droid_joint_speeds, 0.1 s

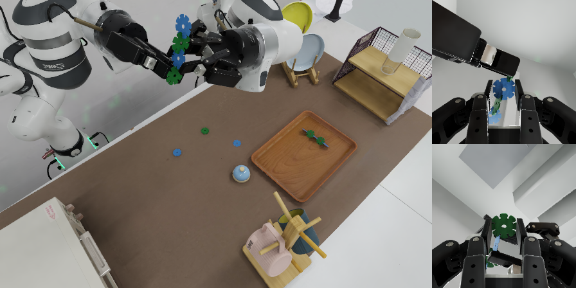R joints 40 -28 -13 -117 -103 154 -129, 559 -205 638, 100 5 5, 0 71 -71, 32. L joints -34 25 -14 -62 -110 130 -95, 568 -186 662, 4 -93 37, 95 -8 -31, 32. Camera 877 -376 957, -42 36 -83, 65 76 -1

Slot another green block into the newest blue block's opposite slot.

[0.00, 0.00, 0.00, 0.00, 0.00, 0.00, 0.00, 1.00, 0.01, 0.00, -0.01, 0.00, 0.00, 0.00, 0.00, 1.00]
